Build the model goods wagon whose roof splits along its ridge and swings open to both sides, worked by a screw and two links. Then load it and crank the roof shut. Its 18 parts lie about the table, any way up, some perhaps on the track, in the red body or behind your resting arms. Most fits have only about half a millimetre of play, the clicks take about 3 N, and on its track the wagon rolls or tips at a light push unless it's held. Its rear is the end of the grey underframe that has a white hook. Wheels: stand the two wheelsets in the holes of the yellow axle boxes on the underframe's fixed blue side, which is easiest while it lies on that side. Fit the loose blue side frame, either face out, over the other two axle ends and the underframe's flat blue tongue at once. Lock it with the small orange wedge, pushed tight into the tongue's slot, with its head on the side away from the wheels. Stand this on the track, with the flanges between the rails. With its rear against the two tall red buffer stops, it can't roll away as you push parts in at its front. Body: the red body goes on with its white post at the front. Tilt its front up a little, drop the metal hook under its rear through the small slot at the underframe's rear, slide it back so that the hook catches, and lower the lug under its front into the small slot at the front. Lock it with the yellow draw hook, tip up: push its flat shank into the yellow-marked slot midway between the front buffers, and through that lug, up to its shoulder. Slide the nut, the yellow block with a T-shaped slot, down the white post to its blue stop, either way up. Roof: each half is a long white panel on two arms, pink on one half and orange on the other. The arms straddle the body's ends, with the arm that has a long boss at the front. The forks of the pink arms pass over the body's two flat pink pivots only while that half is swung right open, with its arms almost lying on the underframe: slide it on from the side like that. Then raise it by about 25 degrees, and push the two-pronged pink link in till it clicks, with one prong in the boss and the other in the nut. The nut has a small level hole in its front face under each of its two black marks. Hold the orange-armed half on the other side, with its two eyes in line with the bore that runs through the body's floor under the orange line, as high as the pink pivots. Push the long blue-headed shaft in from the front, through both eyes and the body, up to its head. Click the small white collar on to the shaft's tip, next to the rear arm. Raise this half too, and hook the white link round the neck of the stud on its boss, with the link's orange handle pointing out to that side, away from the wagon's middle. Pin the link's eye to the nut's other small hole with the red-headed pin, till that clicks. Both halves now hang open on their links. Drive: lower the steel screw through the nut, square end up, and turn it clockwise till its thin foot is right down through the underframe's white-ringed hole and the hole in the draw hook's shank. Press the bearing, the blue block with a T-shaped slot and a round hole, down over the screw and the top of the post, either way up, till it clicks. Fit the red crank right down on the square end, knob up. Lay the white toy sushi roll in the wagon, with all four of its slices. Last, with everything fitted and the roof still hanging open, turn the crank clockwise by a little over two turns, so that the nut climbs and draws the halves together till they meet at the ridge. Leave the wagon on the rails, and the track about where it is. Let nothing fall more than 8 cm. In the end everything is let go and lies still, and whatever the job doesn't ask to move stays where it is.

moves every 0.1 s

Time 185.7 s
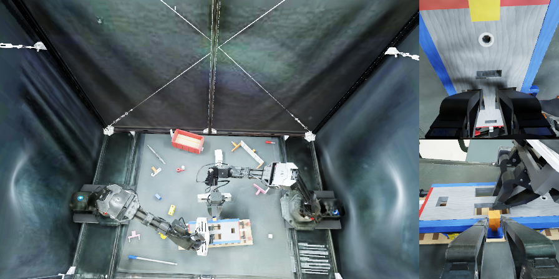C564 R510777290507552415400500492021 L511792271539588527506527404015

R500501500500500500512 L512484498500502494490
R499497499 L510485498499501495490
R499496499 L510485498499501495490
R498496499 L510485497499501495490
R499497499 L510485497499501495490
R498493507 L510485497499501495490
R498489515 L510485497499501495490
R499490523496500501500 L510485498499501495490
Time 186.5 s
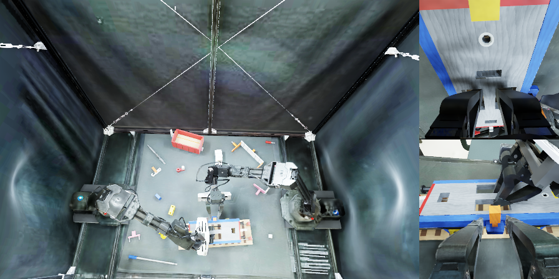C564 R510776292508552415400501491027 L511792271540588528505528404015

R500493530493500500500 L510485497499500495490
R501503531489499499500 L510486498499500495490
R503508527487498499500 L510485497499501495490
R502507520489499500500 L510485497499501495490
R501504515490499501500 L511485497497500495490
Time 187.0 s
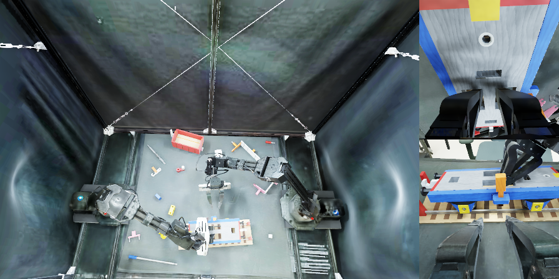C564 R511781304512540409401503489027 L511792271539588528505528404015

R500503513492499501500 L512485497496500494490
R500503512492499501500 L513485497495500494490
R500501511493500501500 L512485498495500494490
R499500510494500502500 L511486500496500495490
R499499509495500502500 L510486500496500495490
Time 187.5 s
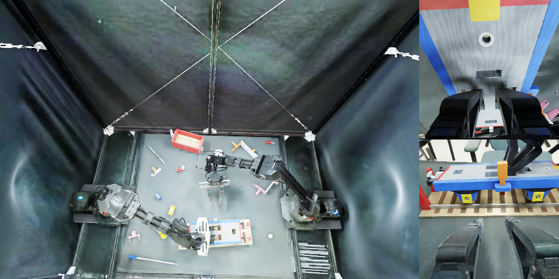C564 R512785309514531406401504486027 L512792270540589524506523403015

R498497505496500502500 L511486500494500494490
R498495504 L511488499492500494490
R497493502 L512488500490499494490
R497493502 L512490500490499495490
R497494501 L512488499490499494490
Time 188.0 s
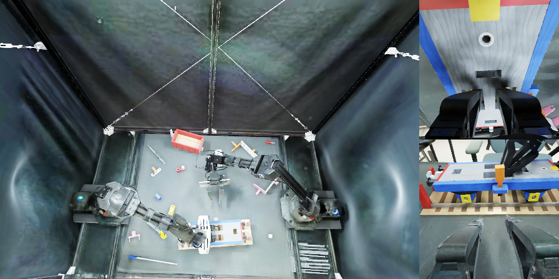C564 R512786309515529406401504486027 L513792270541590514507512401015

R497494502 L511489499490499494490
R498494502 L510488499493500494490
R498494502 L509487500496500495490
R498494502 L508487500498500496490
R497494502 L508485499498500495490
